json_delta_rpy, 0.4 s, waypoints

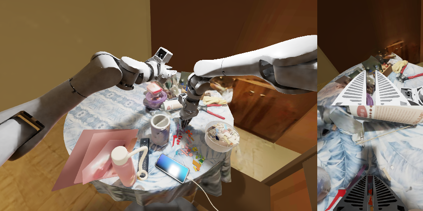R 577 -140 21, 10 4 -99, 39 -92 0, 12. L 678 -52 345, 79 -50 -36, -60 -73 -32, 23. Base. Camera 55 24 648, 75 -1 -66, -1 -100 1

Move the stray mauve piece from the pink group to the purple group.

{"right": {"position": {"x": -10.1, "y": -9.9, "z": 50.0}, "rotation": {"roll": 0.1, "pitch": -0.2, "yaw": -0.3}, "grip": 0.25}, "left": {"position": {"x": 0.6, "y": 0.0, "z": 1.0}, "rotation": {"roll": -0.2, "pitch": 0.3, "yaw": 0.0}, "grip": 0.20}, "base": {"forward": 0.0, "left": 0.0, "turn_left": 0.1}}
